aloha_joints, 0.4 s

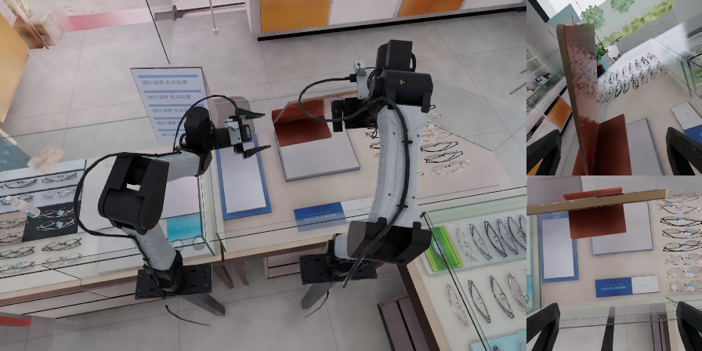R joints -13 76 99 -84 -8 -12, 274 -270 519, 49 3 -87, 2 -100 -2, 97. L joints -20 100 49 44 60 35, 346 -52 410, 17 -98 -7, -87 -11 -48, 87. Camera -177 -27 1090, 49 -2 -87, -8 -100 -2
[-0.350, 1.749, 0.849, 0.767, 1.048, 0.618, 0.89, -0.229, 1.331, 1.720, -1.464, -0.142, -0.206, 0.99]

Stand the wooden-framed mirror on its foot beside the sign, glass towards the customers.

[-0.372, 1.692, 0.800, 0.761, 1.026, 0.633, 0.89, -0.229, 1.331, 1.720, -1.464, -0.142, -0.206, 1.00]
